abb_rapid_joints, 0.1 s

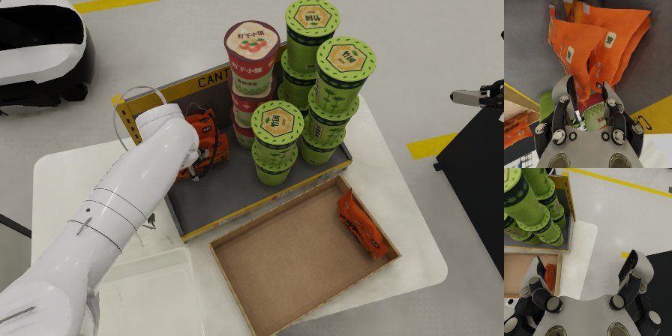R joints -6 2 24 -104 3 -1 52, 492 -438 407, 79 21 -57, 25 -97 0, 125. L joints 2 -77 11 -52 -148 31 48, 648 75 179, 47 -13 -87, 88 17 44, 44. Camera 196 63 897, 44 -13 -89, -28 -96 0
T_ROB_R: MoveAbsJ [-6.2,1.9,23.8,-104.4,2.9,-0.9,52.2], vmax, fine, tool0;
T_ROB_R: g_MoveTo 124.9;
T_ROB_L: MoveAbsJ [1.6,-76.8,10.9,-52.4,-147.8,31.1,48.0], vmax, fine, tool0;
T_ROB_L: g_MoveTo 43.9;

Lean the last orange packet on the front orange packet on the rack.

T_ROB_R: g_MoveTo 126.2;
T_ROB_L: MoveAbsJ [2.5,-73.4,11.4,-61.3,-139.1,21.9,46.7], vmax, fine, tool0;
T_ROB_L: g_MoveTo 44.5;
